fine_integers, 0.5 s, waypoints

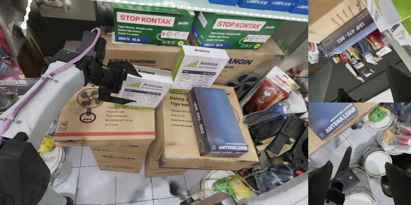R 136 -411 522, 44 -33 -84, -56 -83 3, 86. L 378 3 455, 36 -60 -71, 83 -14 53, 87. Camera -2 4 914, 57 -12 -81, 0 -99 15
13592,-41115,52159,27169,-8165,7954,8566,37763,280,45526,19263,13752,-825,8658

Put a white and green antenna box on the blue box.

13586,-41125,52133,27154,-8180,7955,8652,44689,10081,44045,15827,15194,-6354,8656
